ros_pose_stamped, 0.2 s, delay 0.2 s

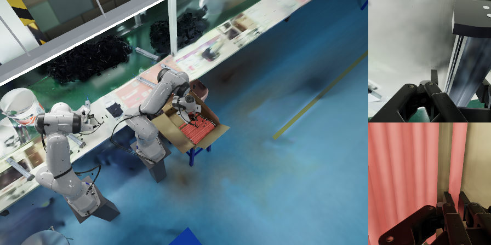R 39 -732 -193, 0 -9 -100, 100 2 0, 14. L 470 -57 18, 41 -26 -87, 52 85 -1, 52. Camera -677 -28 1675, 34 -30 -89, -64 -76 1
right_pose: {position: {x: 0.0389, y: -0.7319, z: -0.1927}, orientation: {x: 0.699, y: 0.714, z: -0.030, w: 0.030}}
right_gripper: {position: 0.0142}
left_pose: {position: {x: 0.4700, y: -0.0568, z: 0.0181}, orientation: {x: 0.260, y: 0.932, z: -0.072, w: 0.242}}
left_gripper: {position: 0.0518}

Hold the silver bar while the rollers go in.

right_pose: {position: {x: 0.0393, y: -0.7319, z: -0.1927}, orientation: {x: 0.699, y: 0.714, z: -0.030, w: 0.031}}
right_gripper: {position: 0.0000}
left_pose: {position: {x: 0.4749, y: -0.0548, z: 0.0210}, orientation: {x: 0.264, y: 0.929, z: -0.071, w: 0.248}}
left_gripper: {position: 0.0003}
